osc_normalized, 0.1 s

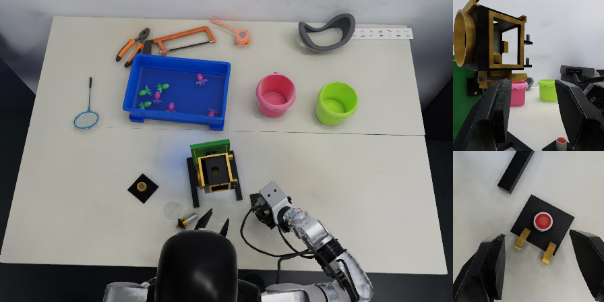R 251 -143 47, 42 41 -81, 65 -76 -4, 60. L 196 -18 148, 78 -44 45, -49 -87 0, 38. Camera 24 -32 1079, 35 0 -94, 2 -100 1

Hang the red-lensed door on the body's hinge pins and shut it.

[-0.002, 0.000, -0.001, 0.006, 0.003, 0.002, -0.45, 0.000, 0.000, 0.000, 0.000, 0.000, 0.000, 0.06]
